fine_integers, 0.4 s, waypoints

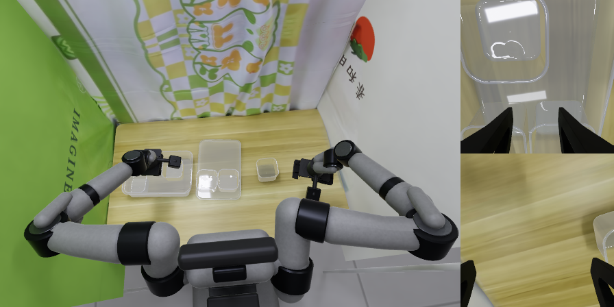R 267 -310 164, 0 0 -100, 28 96 0, 89. L 366 260 120, 0 0 -100, -99 11 0, 36. Camera -36 -10 1126, 41 -2 -91, -8 -100 -2
26706,-31024,16397,-4458,-31092,-33,8937,36592,25976,11968,-20960,23364,-65,3551

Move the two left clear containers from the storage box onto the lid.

26726,-31007,16405,-4463,-31097,-37,8937,38930,35830,12668,-20790,23537,-50,3640
